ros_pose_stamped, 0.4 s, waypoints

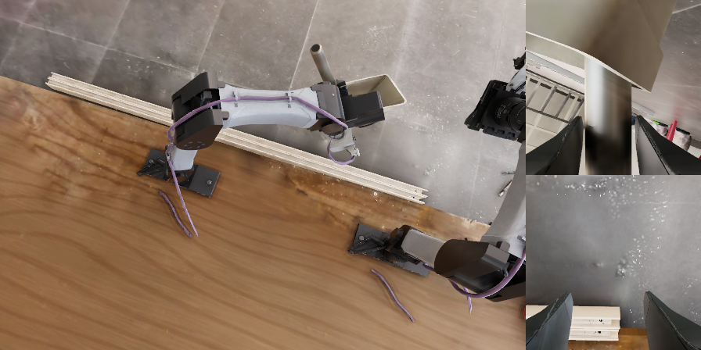R 308 -337 229, 54 3 -84, 6 -100 0, 42. L 315 -6 154, 64 0 -77, -46 80 -38, 31. Camera -110 22 920, 20 7 -98, 34 -94 0
right_pose: {position: {x: 0.3078, y: -0.3366, z: 0.2288}, orientation: {x: -0.959, y: -0.029, z: -0.281, w: 0.007}}
right_gripper: {position: 0.0421}
left_pose: {position: {x: 0.3146, y: -0.0062, z: 0.1541}, orientation: {x: -0.297, y: 0.892, z: -0.106, w: 0.323}}
left_gripper: {position: 0.0310}

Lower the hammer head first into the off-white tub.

right_gripper: {position: 0.0420}
left_pose: {position: {x: 0.3077, y: -0.0040, z: 0.1764}, orientation: {x: -0.308, y: 0.881, z: -0.105, w: 0.345}}
left_gripper: {position: 0.0656}
